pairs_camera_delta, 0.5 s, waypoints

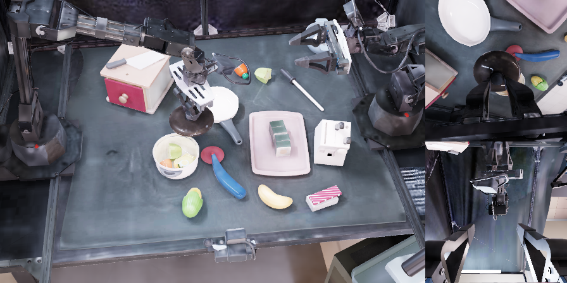R 193 -207 1227, -99 8 -7, 10 76 -64, 58. L -54 -72 1331, 3 62 78, 52 66 -54, 25. Camera 1093, -1 -65 -76

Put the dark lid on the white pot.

R: position x=+0 y=+0 z=+0 rotation rx=+0.0 ry=-0.1 rz=+0.1 | L: position x=-37 y=+70 z=-22 rotation rx=-1.4 ry=-3.5 rz=-1.7 grip=-17
